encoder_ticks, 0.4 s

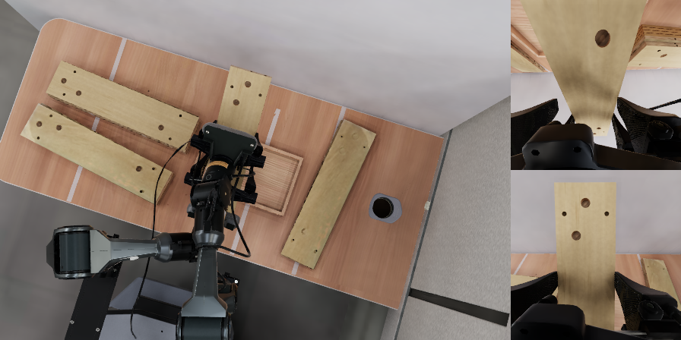R joints 13 76 -54 -23 28 34, 363 -72 214, 74 5 -67, 4 -100 -4, 91. L joints -71 91 -52 74 58 66, 294 -80 178, 87 6 -50, -5 100 2, 99. Camera 137 -197 1521, 12 4 -99, 33 -94 0
2201,2915,1438,1790,2372,2429,91,1245,3083,1457,2886,2713,2796,99

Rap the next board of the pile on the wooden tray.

2201,2917,1438,1789,2370,2429,51,1258,3093,1467,2897,2706,2774,100
